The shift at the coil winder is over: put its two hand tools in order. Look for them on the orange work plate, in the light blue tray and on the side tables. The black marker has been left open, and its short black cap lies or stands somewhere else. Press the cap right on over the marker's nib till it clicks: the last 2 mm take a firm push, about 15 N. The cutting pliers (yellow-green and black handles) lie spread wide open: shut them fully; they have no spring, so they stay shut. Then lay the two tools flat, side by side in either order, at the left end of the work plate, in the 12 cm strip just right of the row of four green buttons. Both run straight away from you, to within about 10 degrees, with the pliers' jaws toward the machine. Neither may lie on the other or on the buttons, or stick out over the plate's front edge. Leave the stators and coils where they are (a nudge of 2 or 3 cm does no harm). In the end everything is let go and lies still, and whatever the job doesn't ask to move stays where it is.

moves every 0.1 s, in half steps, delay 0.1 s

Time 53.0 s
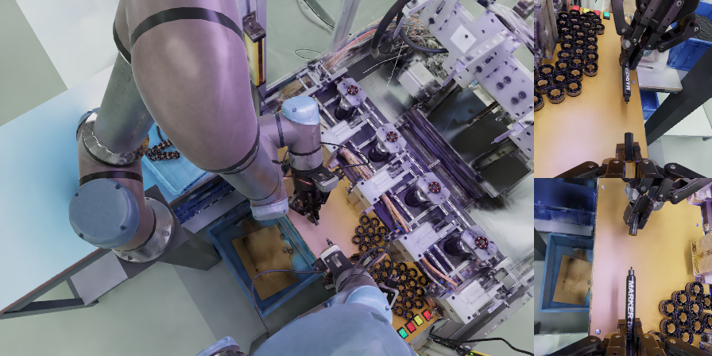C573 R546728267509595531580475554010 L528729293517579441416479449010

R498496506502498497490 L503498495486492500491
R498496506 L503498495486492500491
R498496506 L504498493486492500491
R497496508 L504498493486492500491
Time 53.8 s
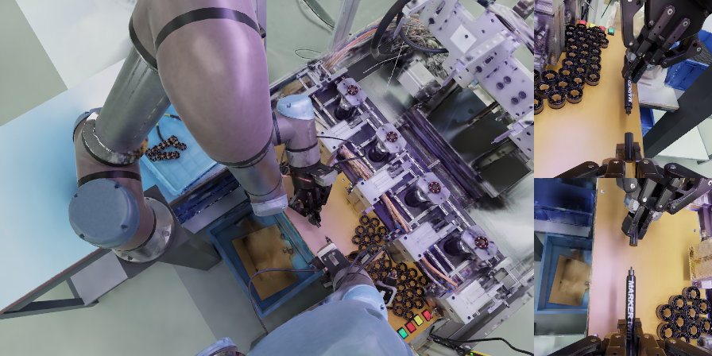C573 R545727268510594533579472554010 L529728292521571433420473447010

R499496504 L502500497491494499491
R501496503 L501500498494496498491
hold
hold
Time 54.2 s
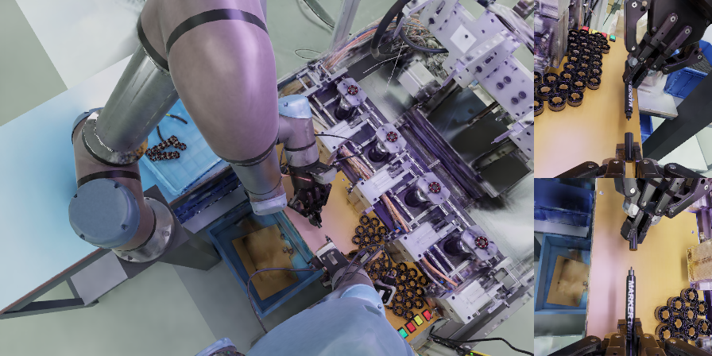C573 R545727269511594533579471554010 L529728291523568430421471446010

hold
hold
hold
hold
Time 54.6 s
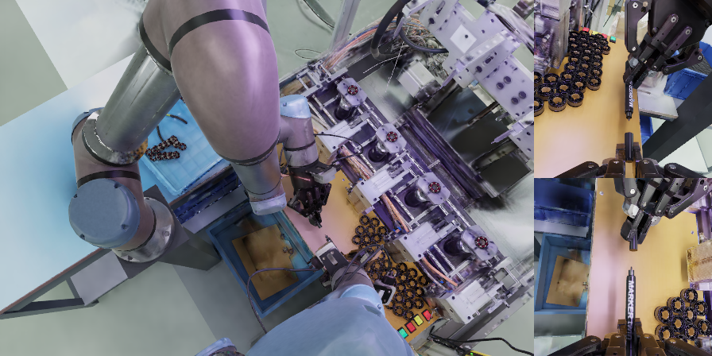C573 R545727269511594534579471554010 L529728291523567430421471446010

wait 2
L503502495
L505504492
L509504487
L511502483
L512502482
L514500483
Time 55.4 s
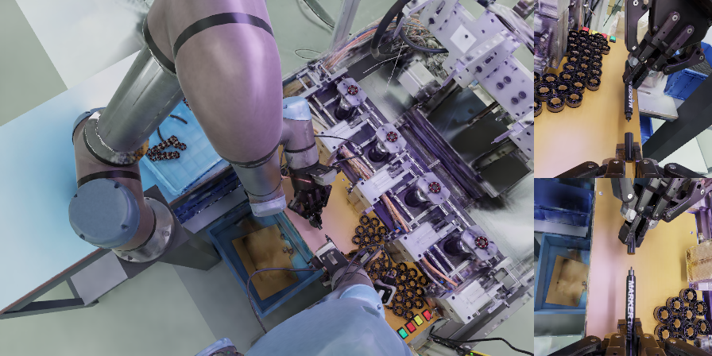C573 R545726269512593534579471554010 L530728290523567430421471446010

L513500484
L511500483
L510500485
L509500487
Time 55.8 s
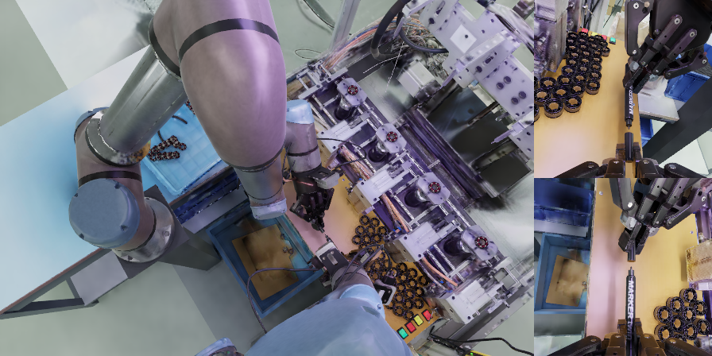C573 R545726269512594534579471554010 L531728288523567430421471446010

L508500488
L509500489
L508500491
L507500493
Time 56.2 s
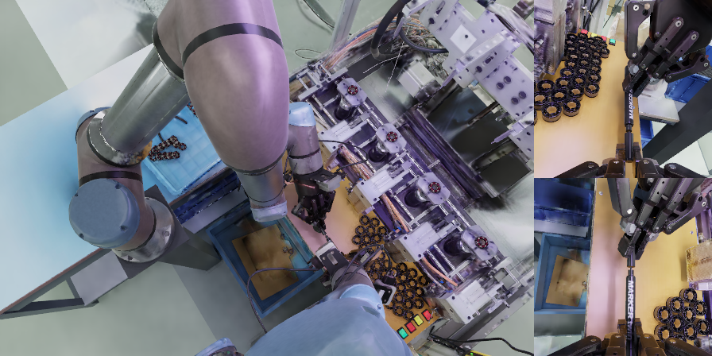C573 R545726269512593534579471554010 L532728286523567430421471446010

L505500492
L505500492
L505500492
L505500492
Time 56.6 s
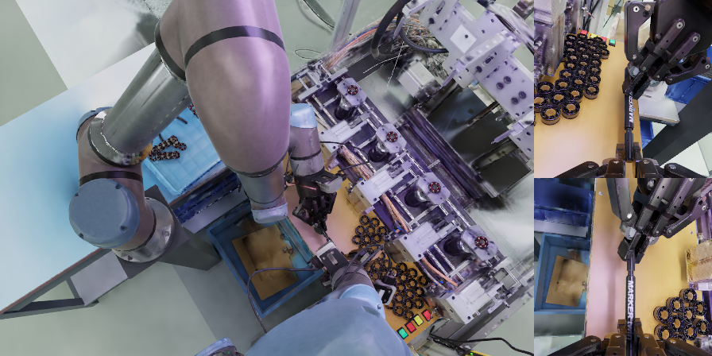C573 R545726269512593534579471554010 L533728286523567430421471446010

L506500494
L506500494
L506500494
L507500493
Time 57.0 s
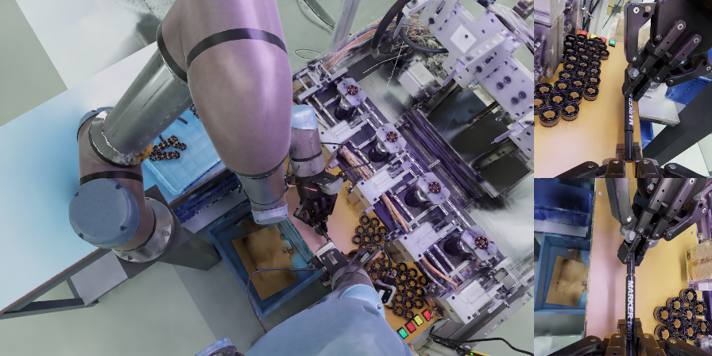C573 R545726269512593534579471554010 L533728285523567430421471446010

L507500493
L505500492
L504500493
L503498495
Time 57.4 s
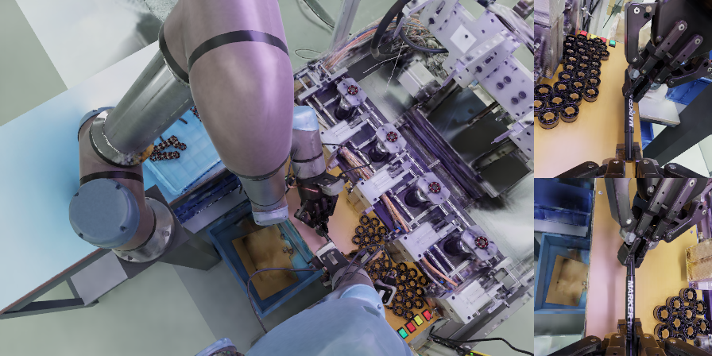C573 R545726269512594533579471554010 L534728284523567430421471446010

L502498497
L502498497
L502498497
L502498497
L502498497
L502498497
L502498497
L502498497
L502498497
L502498497
L502498497
L502498497500500500540
L501498498500500500540
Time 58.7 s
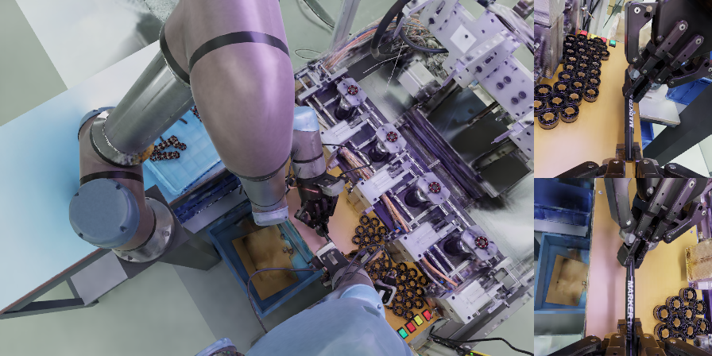C573 R545726269512594533579471554010 L534728284523568430422471445010

L497496508500500500540
L493492514500500500540
L488488521500500500540
L485484523500500500540
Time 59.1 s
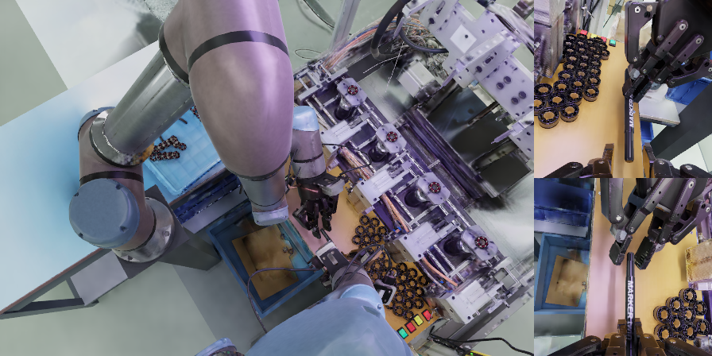C573 R545726269512593534579471554010 L533728285523568430422470445040

L487486520500500500540
L484482513500502500538
L482478510500502500534
L478474507501500498523
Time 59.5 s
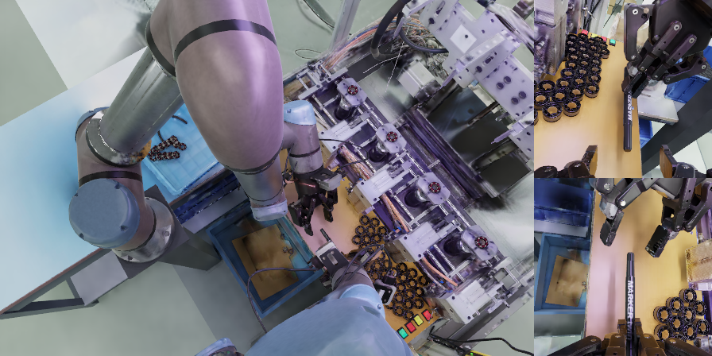C573 R545726269512593534579471554010 L531727287523568430422470445073

L476472503501500498508
L474470502
L474470502
L474470502
